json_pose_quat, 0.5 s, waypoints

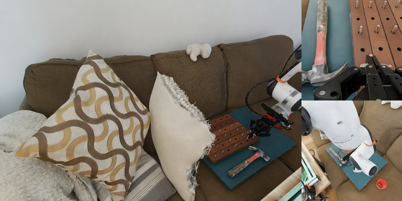R 397 -120 107, 2 80 -59, 100 -1 2, 4. Camera 1 733 880, 70 -37 -60, -43 -90 5
{"arm": {"position": [0.397, -0.120, 0.107], "rotation": [0.310, -0.632, -0.630, -0.326], "gripper": 0.004}}

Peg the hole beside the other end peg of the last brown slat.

{"arm": {"position": [0.394, -0.132, 0.100], "rotation": [0.323, -0.628, -0.628, -0.327], "gripper": 0.000}}
